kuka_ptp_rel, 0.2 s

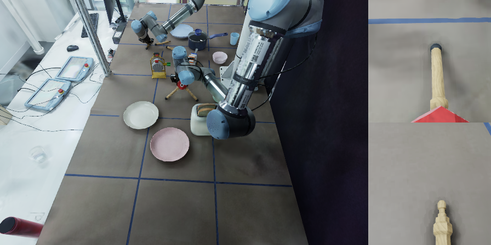R joints 51 -28 30 -90 101 136, 727 -405 17, -10 -56 -82, -98 17 0, 15. L joints -36 -114 -101 -111 -122 21, 409 172 96, -4 -26 -97, -100 5 3, 65. Camera 371 1121 1008, 1 -57 -82, -100 -4 1

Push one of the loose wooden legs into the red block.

R: PTP_REL {A1 0.29, A2 -0.61, A3 1.98, A4 -1.46, A5 0.01, A6 -0.28}
R: GRIP(0.0)
L: PTP_REL {A1 -0.26, A2 0.01, A3 -0.75, A4 0.79, A5 -0.21, A6 0.18}
L: GRIP(24.2)
